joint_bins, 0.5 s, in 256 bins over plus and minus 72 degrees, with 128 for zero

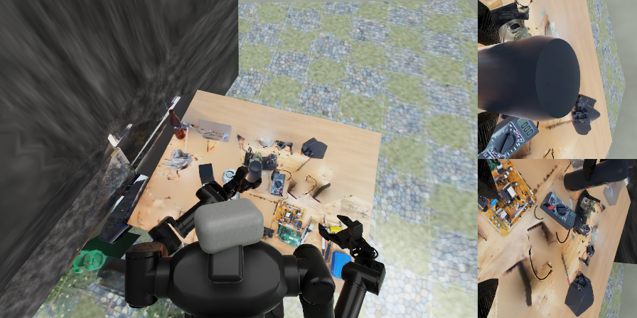R joints 39 -10 -44 -115 -6 16 59, 268 -443 175, 75 30 -58, 37 -93 0, 92. L joints -28 9 -52 -71 24 22 0, 535 -122 108, 61 -61 -51, -71 -70 -2, 73. Camera -46 -32 1394, 46 0 -89, -1 -100 0

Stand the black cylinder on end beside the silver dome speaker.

128 128 128 128 128 128 128 255 128 128 128 129 128 128 128 164
